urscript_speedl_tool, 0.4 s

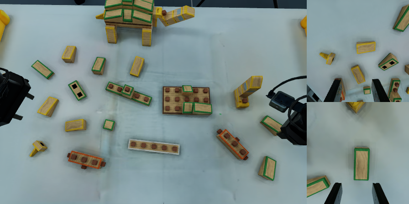R 396 550 87, 0 100 0, 71 0 70, 47. L -331 471 130, 0 100 0, 36 0 93, 47. Camera 623, 1 96 29, 100 -1 0

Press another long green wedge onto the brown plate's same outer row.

speedl(in_tool([0.000, 0.011, 0.011, 0.00, 0.00, 0.03]), a=5) # right
rq_move(1) # right
speedl(in_tool([0.000, 0.000, 0.000, 0.00, 0.00, 0.00]), a=5) # left
rq_move(0) # left
